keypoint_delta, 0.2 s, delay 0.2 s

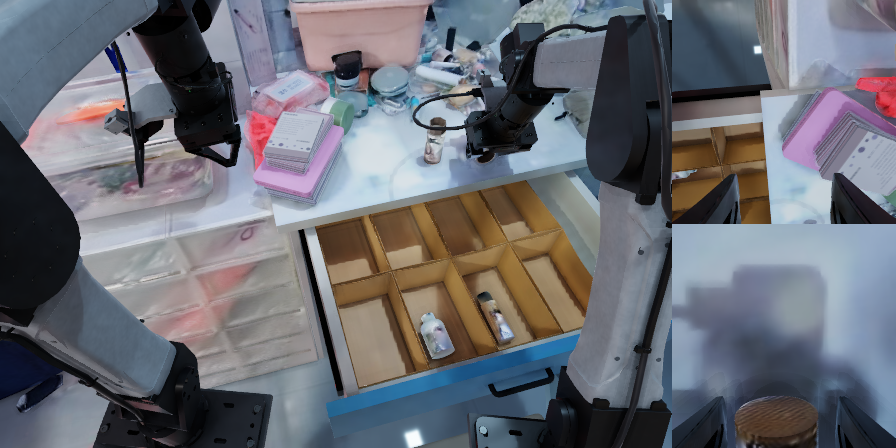R 248 547 561, -6 94 34, 99 3 10, 54. L -165 375 411, 3 99 15, -22 -14 97, 46. Camera 567, -4 80 59, 100 5 0

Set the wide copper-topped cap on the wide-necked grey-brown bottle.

R497492520502510461511509462 L500500500499500505501501496
